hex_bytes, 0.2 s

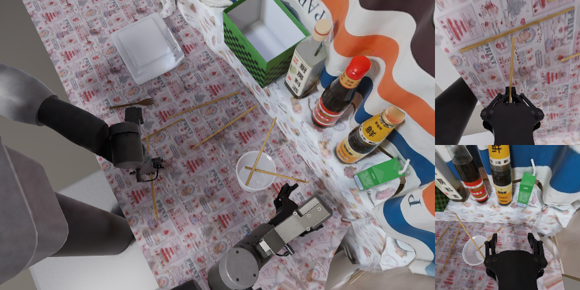R 192 708 100, 65 55 52, 61 1 -79, 72. L -179 893 210, 0 100 3, 98 -1 18, 5. Camera 940, 1 95 31, 100 -1 0

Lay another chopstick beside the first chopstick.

8008008008008008000009138137E57E781FB14FFF
